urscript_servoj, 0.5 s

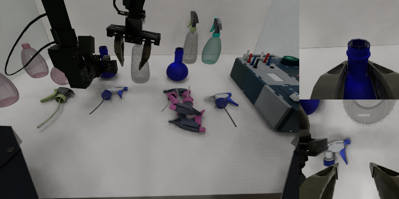R joints 47 28 1 3 51 47, 337 55 112, 6 16 -99, -6 -98 -16, 49. L joints -21 50 37 -18 -85 -2, 467 179 82, 99 -10 -5, -10 -100 0, 28. Camera -116 -8 310, 80 1 -60, 1 -100 -1
servoj([0.8160, 0.4970, 0.0099, 0.0535, 0.8827, 0.8231]) # right
rq_move(73) # right
servoj([-0.3626, 0.8675, 0.6540, -0.3134, -1.4885, -0.0294]) # left
rq_move(150) # left

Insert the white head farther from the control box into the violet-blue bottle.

rq_move(74) # right
servoj([-0.3228, 0.7880, 0.7007, -0.2436, -1.4585, -0.0241]) # left
rq_move(255) # left
